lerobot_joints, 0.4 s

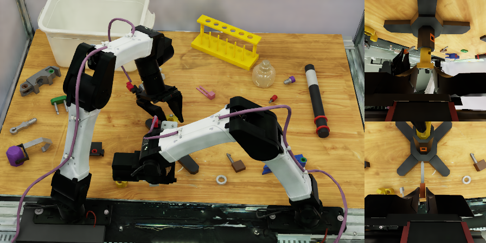R joints 87 120 87 -60 46 92, 113 71 57, 71 -7 -70, -9 -100 2, 14. L joints -30 117 95 -81 27 -66, 235 52 126, -40 -29 -87, 65 -76 -4, 40. Camera -668 0 1199, 64 2 -77, 3 -100 0
{"right_j1.pos": 87.3, "right_j2.pos": 120.2, "right_j3.pos": 87.1, "right_j4.pos": -59.7, "right_j5.pos": 45.5, "right_j6.pos": 92.4, "right_grip.pos": 16, "left_j1.pos": -29.6, "left_j2.pos": 117.2, "left_j3.pos": 95.1, "left_j4.pos": -81.3, "left_j5.pos": 26.7, "left_j6.pos": -66.5, "left_grip.pos": 45}

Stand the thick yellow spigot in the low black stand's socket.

{"right_j1.pos": 87.3, "right_j2.pos": 120.2, "right_j3.pos": 87.1, "right_j4.pos": -59.7, "right_j5.pos": 45.5, "right_j6.pos": 92.4, "right_grip.pos": 0, "left_j1.pos": -29.6, "left_j2.pos": 118.6, "left_j3.pos": 92.2, "left_j4.pos": -77.4, "left_j5.pos": 27.0, "left_j6.pos": -66.2, "left_grip.pos": 0}
